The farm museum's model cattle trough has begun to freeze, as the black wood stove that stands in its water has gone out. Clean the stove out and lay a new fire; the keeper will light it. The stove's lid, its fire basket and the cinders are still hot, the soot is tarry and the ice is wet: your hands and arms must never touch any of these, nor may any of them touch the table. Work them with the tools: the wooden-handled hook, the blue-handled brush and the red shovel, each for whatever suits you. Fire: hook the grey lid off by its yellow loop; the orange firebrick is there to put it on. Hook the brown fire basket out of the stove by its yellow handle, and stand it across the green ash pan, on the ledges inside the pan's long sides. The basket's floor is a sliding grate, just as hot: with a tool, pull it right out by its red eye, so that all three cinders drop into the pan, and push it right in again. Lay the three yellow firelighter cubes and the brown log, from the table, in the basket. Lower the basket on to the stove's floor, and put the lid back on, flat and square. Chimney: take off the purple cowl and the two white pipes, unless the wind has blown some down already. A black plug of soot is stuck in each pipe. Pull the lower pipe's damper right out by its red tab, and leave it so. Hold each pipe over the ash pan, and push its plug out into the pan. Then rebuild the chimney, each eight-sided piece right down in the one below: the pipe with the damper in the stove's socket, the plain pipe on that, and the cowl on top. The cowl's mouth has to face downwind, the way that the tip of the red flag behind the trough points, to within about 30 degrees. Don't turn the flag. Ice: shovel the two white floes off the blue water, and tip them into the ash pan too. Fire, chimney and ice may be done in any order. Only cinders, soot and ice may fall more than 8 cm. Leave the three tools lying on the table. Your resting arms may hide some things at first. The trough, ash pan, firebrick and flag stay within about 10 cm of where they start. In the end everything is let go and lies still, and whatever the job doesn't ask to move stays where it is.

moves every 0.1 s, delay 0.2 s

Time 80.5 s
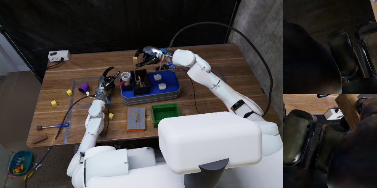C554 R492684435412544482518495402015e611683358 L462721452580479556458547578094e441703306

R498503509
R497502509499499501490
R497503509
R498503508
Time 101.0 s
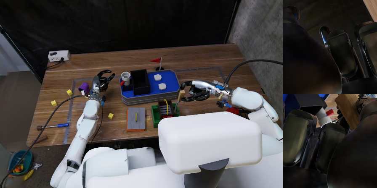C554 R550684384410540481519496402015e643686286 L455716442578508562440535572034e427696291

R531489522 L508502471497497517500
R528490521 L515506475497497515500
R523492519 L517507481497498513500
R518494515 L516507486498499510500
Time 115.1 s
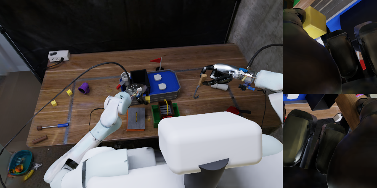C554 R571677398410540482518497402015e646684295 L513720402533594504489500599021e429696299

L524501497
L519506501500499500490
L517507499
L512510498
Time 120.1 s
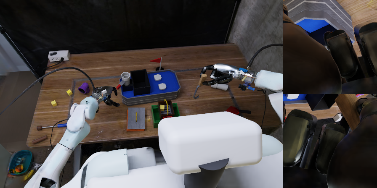C554 R571677398410540482518497402015e646684295 L459725403533594511469500595059e415682274

L463506507500494500500
L463507508500493500500
L463508508500493501500
L465507508500493500500
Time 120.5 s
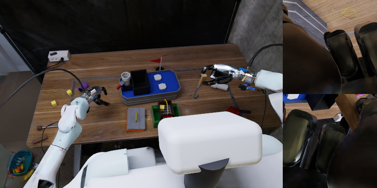C554 R571677398410540482518497402015e646684295 L447727406532594513462500592059e415681273

L465507509500494500500
L464507510500494500500
L464507511500494500500
L464507511500494500500
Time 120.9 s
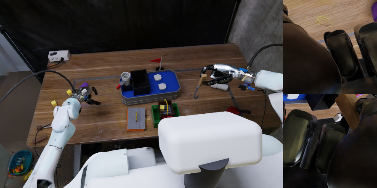C554 R571677398410540482518497402015e646684295 L431731409530594516453500588059e415681274

L465507512500494500500
L466508512500494500500
L467509513500494501500
L467509513500494501500
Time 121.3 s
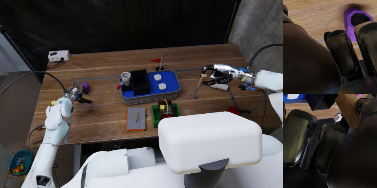C554 R571677398410540482518497402015e646684295 L418734414529594519446500584059e415682278

L467509514500494500500
L467509515500494500500
L468510516500494500500
L469511516500494500500
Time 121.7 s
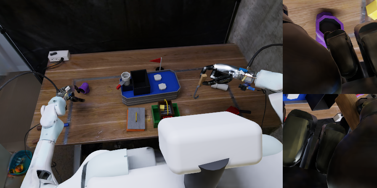C554 R571677398410540482518497402015e646684295 L405738419527594521439500579059e415683284

L470511517500494500500
L471511518500494500500
L475511519500495500500
L479509517500496500500
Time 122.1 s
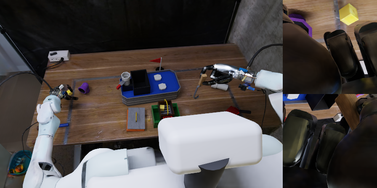C554 R571677398410540482518497402015e646684295 L394742425525594523433500575059e415683291

L483507514500496500500
L490503508
L493503507
L492504507500499500500
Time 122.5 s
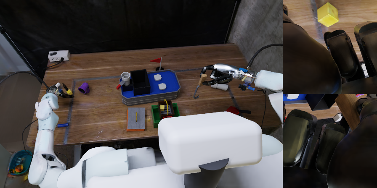C554 R571677398410540482518497402015e646684295 L387746430524594524430500571059e416684298

L492505507
L494503506
L494503506500499500500
L494503505
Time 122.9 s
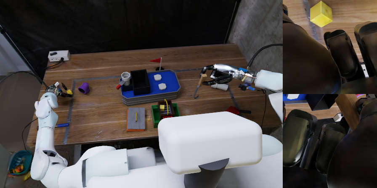C554 R571677398410540482518497402015e646684295 L384748432524594524429500571059e417684303

L495503505
L495503505500499500500
L497501503
hold
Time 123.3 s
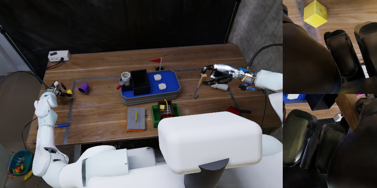C554 R571677398410540482518497402015e646684295 L383749434524594524428500570059e418684305

hold
hold
L496505506500499500487
L494510510500499500487
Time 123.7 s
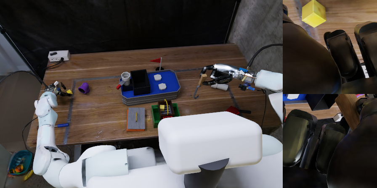C554 R571677398410540482518497402015e646684295 L383749434524594524428500570059e418684307

L496511511500499499495
L496508509
L498507506
L500506504
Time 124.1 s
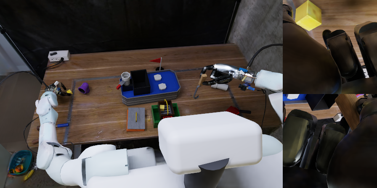C554 R571677398410540482518497402015e646684295 L380753438524594525427500569049e420683312

L502507503
L502507503
L501507502
L501506502
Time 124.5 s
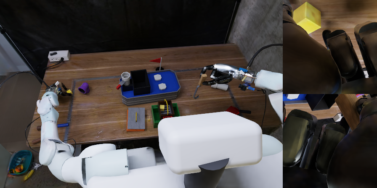C554 R571677398410540482518497402015e646684295 L381756439524594525427500569049e421683315

L500504501500500500460
L501501501500500500460
L500500500500500500482
L501501500500500500483
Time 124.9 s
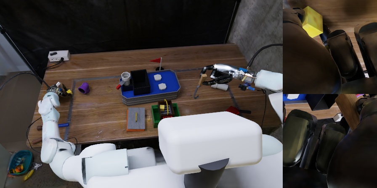C554 R571677398410540482518497402015e646684295 L381757440524594525427500569020e421684316

L501500500500500500483
L500500500500500500483
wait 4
L510494492500501500490
L521487484500503500490
L526485479500504501490
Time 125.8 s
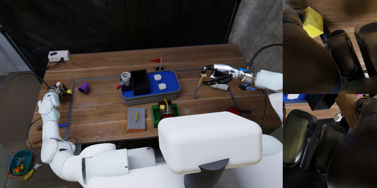C554 R571677398410540482518497402015e646684295 L382756439524594525427500569020e421684312

L526486478500504501490
L528487478500505500490
L528487479500505500490
L528487480499505500490
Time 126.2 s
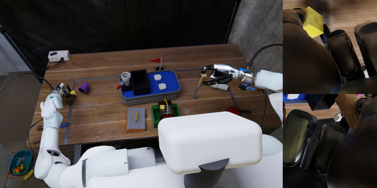C554 R571677398410540482518497402015e646684295 L395749431525594524432500573020e418686298

L529487481499505500490
L529487482500505501490
L529488482500505501490
L530489482500505500490
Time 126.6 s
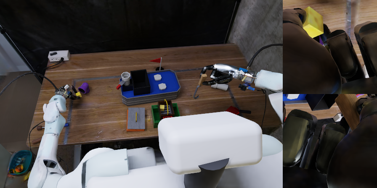C554 R571677398410540482518497402015e646684295 L406744424527594522437500578020e417685289

L531489483500504500490
L531489484500504500490
L532489485500505500490
L532490485500505500490
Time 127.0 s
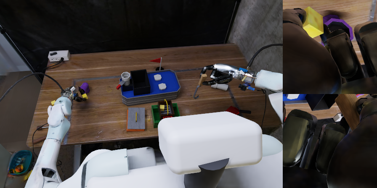C554 R571677398410540482518497402015e646684295 L417740418528594520441500581020e416685282

L532490485500505500490
L533491486500505500490e497494489
L533490487500505501490e497494491
L534491487500505501490
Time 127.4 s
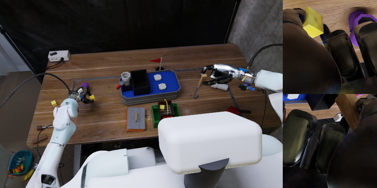C554 R571677398410540482518497402015e646684295 L430736413530594519446500584020e416684277

L535492487499505500490
L535492488499505500490
L536492489500505500490
L536493489500506500490
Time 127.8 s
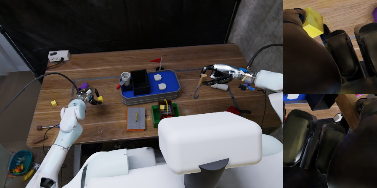C554 R571677398410540482518497402015e646684295 L443732409530594516452500588020e416683275

L536494489500506500490
L536493490500506500490
L537494489499506499490
L537493491500505500490
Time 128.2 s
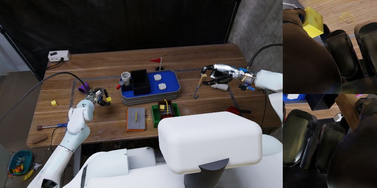C554 R571677398410540482518497402015e646684295 L457729405531594514458500591020e416683274

L536493492500505500490
L539493491500506499490
L537493492500505500490
L537493492500505500490
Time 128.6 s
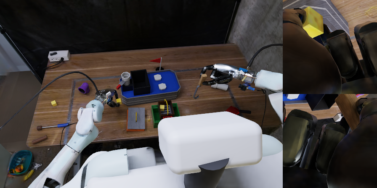C554 R571677398410540482518497402015e646684295 L472726401532594512465500594020e417685277

L539493492500505500490
L539494492500505500490
L540494492500506499490
L539494493500506499490
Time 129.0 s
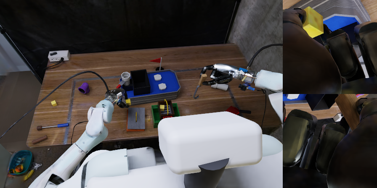C554 R571677398410540482518497402015e646684295 L484725399532594510470500595020e418687282

L539493494500505499490
L540493494500505499490
L540494493500506499490e510509522
L540495493500506499490e511509522
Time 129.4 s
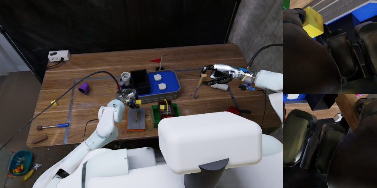C554 R571677398410540482518497402015e646684295 L500722396533594508477500597020e423692289

L539494494500505499490
L540494493499505499490
L539495494499505499490
L524497496500504499490
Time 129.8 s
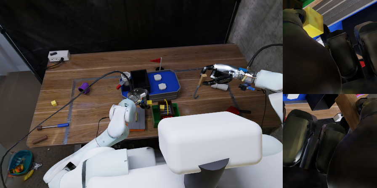C554 R571677398410540482518497402015e646684295 L515720394533594506483500599020e428696297

L519505497
L518509499500502500490
L518509497
L511510499
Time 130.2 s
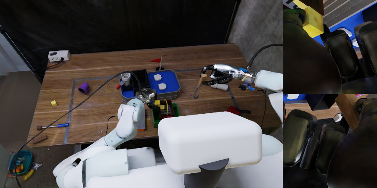C554 R571677398410540482518497402015e646684295 L522721393534594505487500599020e432699300

L508511500
L506512499
L504510499
L504508499
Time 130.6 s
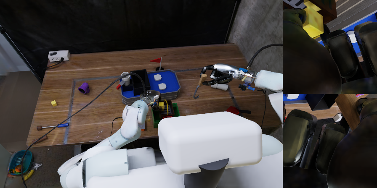C554 R571677398410540482518497402015e646684295 L526725394534594505487500599020e435700301

L504508499
L504508499
L504508499
L504506499
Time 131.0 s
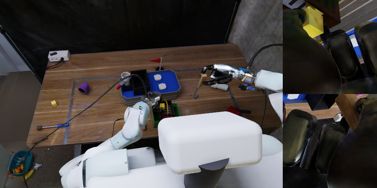C554 R571677398410540482518497402015e646684295 L527728394534594505487500599020e436701300

L502504499
L501502499
hold
hold
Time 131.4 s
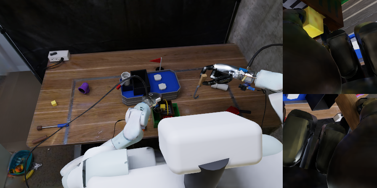C554 R571677398410540482518497402015e646684295 L528729394534594505487500599020e437702300

hold
L500500499500500500517
L500500499500500500517
L500500499500500500513
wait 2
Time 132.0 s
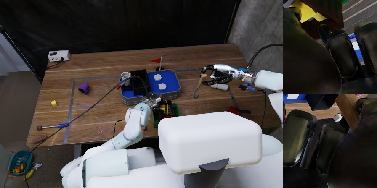C554 R571677398410540482518497402015e646684295 L528729394534594504487500599030e437702300

hold
hold
hold
hold
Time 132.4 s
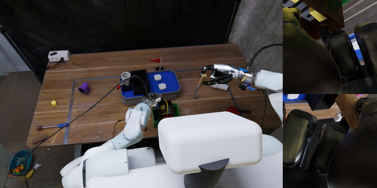C554 R571677398410540482518497402015e646684295 L527729393534594504488500599030e435701300

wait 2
L492490500
L485480499
L476477503501498500500
L471480505501496500500
L466488507501492500500
L465494508502490500500
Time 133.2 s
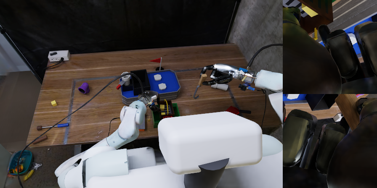C554 R571677398410540482518497402015e646684295 L520722393534594505485500599030e431698298

L464499506502488500530
L464500506501487499530
L465501505501487499514
L465501506501487499500
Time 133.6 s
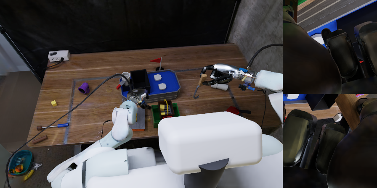C554 R571677398410540482518497402015e646684295 L503721397533593514467498594058e427696293

L465503505501487499500
L464503506502487500500
L465504505501487500500
L465505505501486499500
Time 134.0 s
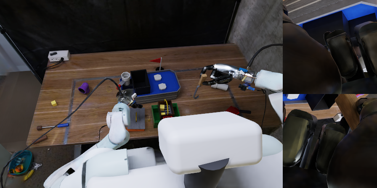C554 R571677398410540482518497402015e646684295 L489721399530593522450496587059e428696288

L464505506501486499500e513510484
L465505505501487499500e516512483
L465508504500487499500
L463507505501486499500
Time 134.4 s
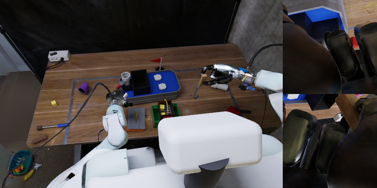C554 R571677398410540482518497402015e646684295 L477722401527592528437495577059e430698284

L464506506501486499500e519512489
L464507505501486499500e524514489
L465510504501487499500
L463508505501486499500
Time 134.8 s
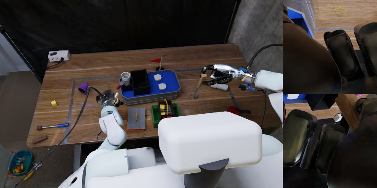C554 R571677398410540482518497402015e646684295 L463724403522591535423494563059e436702280

L463507505501486499500e525512497
L465507506501487499500e530514497
L465511504501486499500
L463509505501486499500
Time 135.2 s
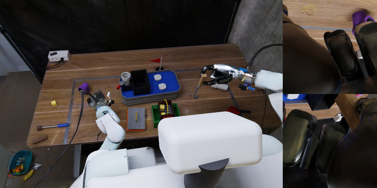C554 R571677398410540482518497402015e646684295 L448727405516590541412494548059e444706279

L465508506501487499500
L464506507502486499500e532510509
L464508506502485499500e540512512
L464511505501484498500
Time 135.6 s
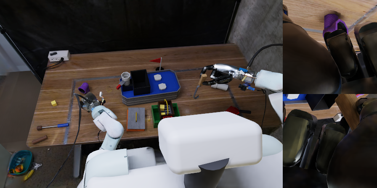C554 R571677398410540482518497402015e646684295 L432730407507589545404493528059e453710283

L463510505501484499500
L465507507502484499500e531504525
L466508507502485499500e534503525
L466511506501486498500
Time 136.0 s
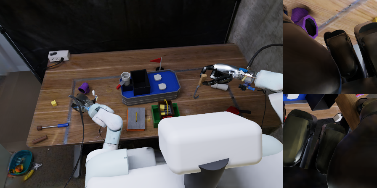C554 R571677398410540482518497402015e646684295 L420733409498588548401493508059e463712289

L464511505501487498500
L465509507502487499500e522496530
L465509506502486499500e525494533
L466512506501486498500
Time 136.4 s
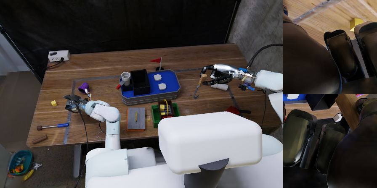C554 R571677398410540482518497402015e646684295 L406737411489587549401494489059e471711300

L464511506501486498500
L465510507502486498500
L466511506502487499500
L467512506501487499500
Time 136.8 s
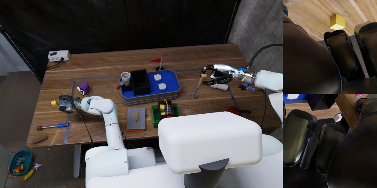C554 R571677398410540482518497402015e646684295 L392741413482586548405496470059e476708313

L480507504501492499500
L484506505501493498500
L481509505501492499500
L481508505501492499500
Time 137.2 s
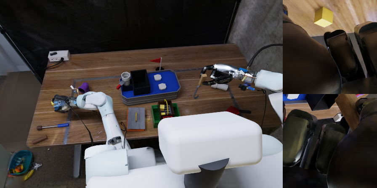C554 R571677398410540482518497402015e646684295 L381745415475585546410497456059e476702325

L490505503501495499500
L492505503501496498500
L492506504501496498500
L491505503500496499500
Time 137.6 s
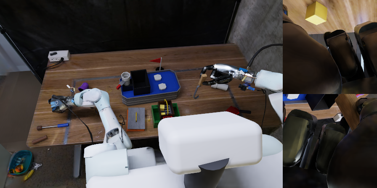C554 R571677398410540482518497402015e646684295 L375747416472585545414499449059e474698332

L493504503500497500500
L494504503501497499500
L494504502501497499500
L495504503
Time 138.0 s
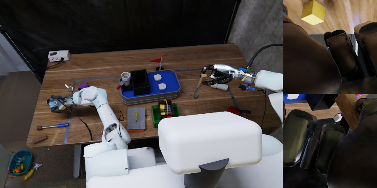C554 R571677398410540482518497402015e646684295 L372748416470585544417499445059e473696336

L495504503500498499500
L496502501
L498500501
hold
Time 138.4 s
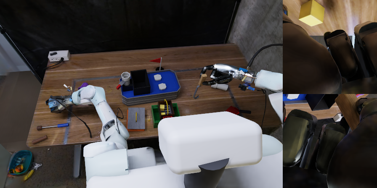C554 R571677398410540482518497402015e646684295 L370749417469585543418499443059e472694338

hold
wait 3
L494505500500501500487
L489510499500502500487
L487511497500502500495
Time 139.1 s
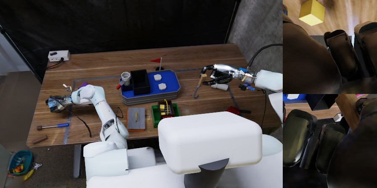C554 R571677398410540482518497402015e646684295 L370750417470585544417500444055e471694338

L490510497
L494510499
L497509501
L498507503
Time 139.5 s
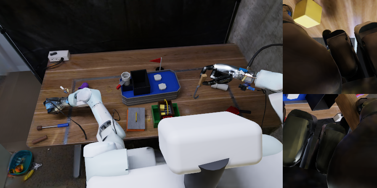C554 R571677398410540482518497402015e646684295 L365754417471585544417500445049e467694338

L497506503e493499500
L497506503500501500500e492500499
L497504502
L500503501500501500460
